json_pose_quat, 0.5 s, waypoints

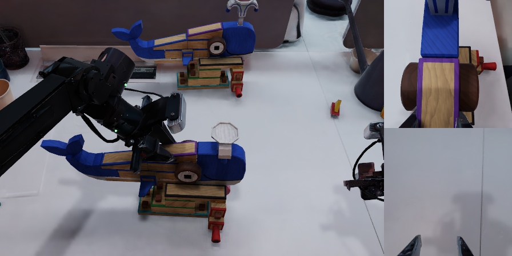R 342 -335 168, 57 6 -82, 11 -99 0, 30. L 383 39 188, -2 -69 -72, -100 3 0, 31. Camera 6 2 707, 64 0 -77, 1 -100 1
{"right": {"position": [0.342, -0.335, 0.168], "rotation": [0.016, -0.952, -0.051, -0.302], "gripper": 0.030}, "left": {"position": [0.383, 0.039, 0.188], "rotation": [0.266, 0.644, -0.668, 0.260], "gripper": 0.031}}

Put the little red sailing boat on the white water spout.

{"right": {"rotation": [0.016, -0.952, -0.051, -0.301]}, "left": {"position": [0.383, 0.039, 0.182], "rotation": [0.268, 0.645, -0.667, 0.261], "gripper": 0.018}}
